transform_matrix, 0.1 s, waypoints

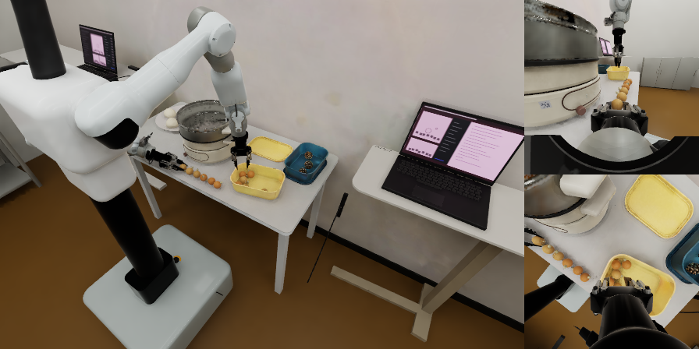R 466 -231 97, 0 0 -100, 66 -75 0, 44. L 367 72 21, 33 -90 -30, -94 -34 0, 35. Camera -252 -836 913, 61 42 -68, 57 -82 0
right matrix: 0.751 0.660 -0.001 0.466 0.660 -0.751 0.002 -0.231 0.001 -0.003 -1.000 0.097; gripper: 0.044
left matrix: 0.102 -0.940 0.326 0.367 -0.285 -0.342 -0.896 0.072 0.953 -0.001 -0.302 0.021; gripper: 0.035

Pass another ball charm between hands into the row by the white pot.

right matrix: 0.752 0.659 -0.001 0.467 0.659 -0.752 0.002 -0.230 0.000 -0.002 -1.000 0.060; gripper: 0.045
left matrix: 0.105 -0.940 0.324 0.366 -0.287 -0.341 -0.895 0.072 0.952 0.001 -0.305 0.021; gripper: 0.058
